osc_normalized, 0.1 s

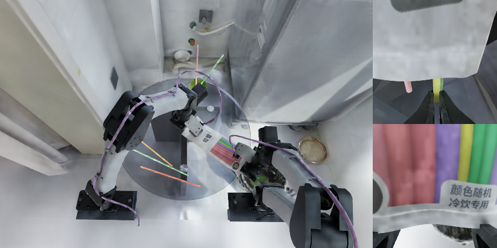R 142 -266 22, 9 11 -99, 81 -59 1, 70. L 326 10 28, 8 7 -99, -81 59 -2, 4. Camera -97 2 859, 45 -1 -89, 1 -100 2

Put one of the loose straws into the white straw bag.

[0.000, 0.000, 0.000, 0.000, 0.000, 0.000, -0.57, 0.001, -0.004, -0.003, 0.001, 0.002, -0.004, 0.94]
